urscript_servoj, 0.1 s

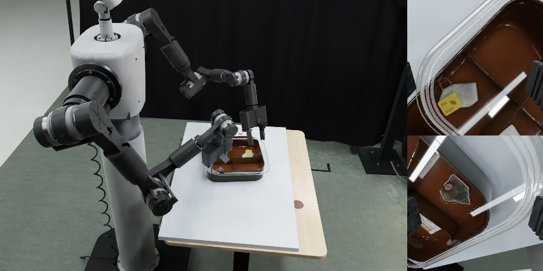R joints -70 105 61 -94 11 111 75, 389 11 108, -1 25 -97, -62 -77 -19, 80. L joints -117 -77 138 -103 -34 85 -19, 551 190 119, 19 -38 -91, -60 -77 20, 80. Camera 475 -1313 1159, -9 82 -56, 99 11 0
servoj([-1.2230, 1.8325, 1.0641, -1.6437, 0.1842, 1.9448, 1.3042]) # right
rq_move(0) # right
servoj([-2.0418, -1.3459, 2.4145, -1.7949, -0.5978, 1.4896, -0.3296]) # left
rq_move(0) # left

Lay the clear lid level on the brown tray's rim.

servoj([-1.1957, 1.8854, 0.9971, -1.5528, 0.1779, 1.8979, 1.3443]) # right
servoj([-1.9673, -1.2739, 2.3477, -1.8934, -0.5960, 1.5177, -0.3118]) # left
rq_move(2) # left
